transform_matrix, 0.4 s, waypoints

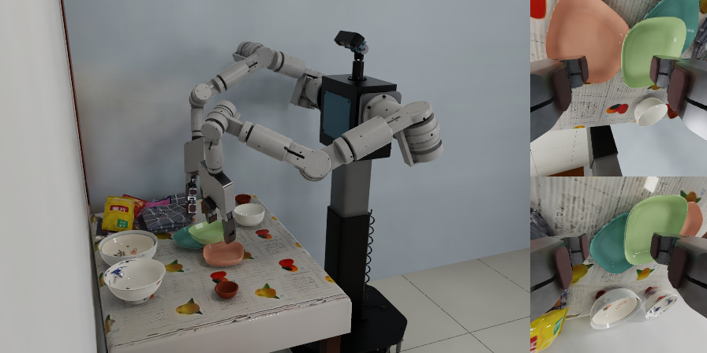R 633 -52 99, 13 43 -89, -31 87 38, 101. L 597 138 105, -14 -37 -92, 28 -90 33, 102. Camera 993 1673 881, -32 -88 -34, -94 35 0
right matrix: -0.944 -0.306 0.127 0.633 -0.224 0.873 0.434 -0.052 -0.244 0.381 -0.892 0.099; gripper: 0.101
left matrix: 0.951 0.279 -0.136 0.597 0.212 -0.903 -0.373 0.138 -0.227 0.326 -0.918 0.105; gripper: 0.102

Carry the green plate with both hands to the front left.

right matrix: -0.944 -0.306 0.126 0.632 -0.226 0.873 0.432 -0.052 -0.242 0.379 -0.893 0.099
left matrix: 0.944 0.299 -0.138 0.600 0.231 -0.899 -0.371 0.136 -0.235 0.318 -0.918 0.100
